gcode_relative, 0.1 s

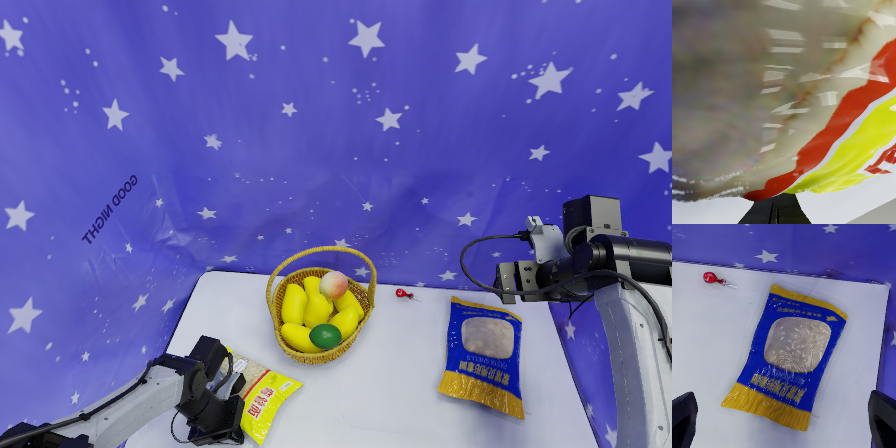R 279 -356 307, 46 -1 -89, -1 -100 1, 98. L 126 196 24, -21 -40 -89, 8 -92 39, 0. Camera -71 3 842, 70 -3 -71, -4 -100 0

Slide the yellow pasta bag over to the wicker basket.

T1 G91 G1 X0.6 Y14.2 Z-6.3 A1.3 B-0.3 C-0.5 S98.2
T2 G91 G1 X-2.2 Y1.9 Z15.5 A0.0 B0.0 C-0.1 S0.0
